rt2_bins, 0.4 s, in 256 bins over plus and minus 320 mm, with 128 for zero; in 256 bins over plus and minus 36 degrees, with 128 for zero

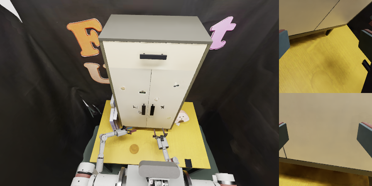R 481 -87 257, 97 20 -14, 20 -98 0, 77. L 480 150 235, 42 -84 -35, -57 -55 61, 77. Camera -41 72 1416, 64 3 -77, 5 -100 0

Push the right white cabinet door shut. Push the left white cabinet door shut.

0 125 128 128 128 128 128 0 125 128 128 128 128 126 0
